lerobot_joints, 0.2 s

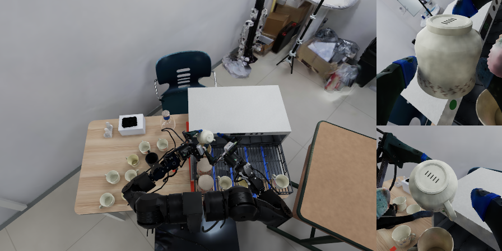R joints -15 52 -8 117 44 15 8, 308 -100 340, 75 66 7, 66 -75 1, 91. L joints -34 -29 55 104 0 -8 9, 337 -74 324, 57 -82 -7, -62 -38 -68, 68. Camera -129 16 1263, 50 -2 -87, -7 -100 -2
{"right_j1.pos": -14.6, "right_j2.pos": 52.4, "right_j3.pos": -7.6, "right_j4.pos": 116.8, "right_j5.pos": 43.6, "right_j6.pos": 14.6, "right_j7.pos": 8.4, "right_grip.pos": 99, "left_j1.pos": -34.0, "left_j2.pos": -28.5, "left_j3.pos": 54.7, "left_j4.pos": 103.7, "left_j5.pos": -0.1, "left_j6.pos": -8.2, "left_j7.pos": 8.7, "left_grip.pos": 74}

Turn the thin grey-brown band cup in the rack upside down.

{"right_j1.pos": -7.8, "right_j2.pos": 49.5, "right_j3.pos": -11.9, "right_j4.pos": 115.3, "right_j5.pos": 43.0, "right_j6.pos": 13.8, "right_j7.pos": 4.7, "right_grip.pos": 100, "left_j1.pos": -34.0, "left_j2.pos": -28.5, "left_j3.pos": 54.7, "left_j4.pos": 103.7, "left_j5.pos": -0.1, "left_j6.pos": -8.2, "left_j7.pos": 8.7, "left_grip.pos": 30}
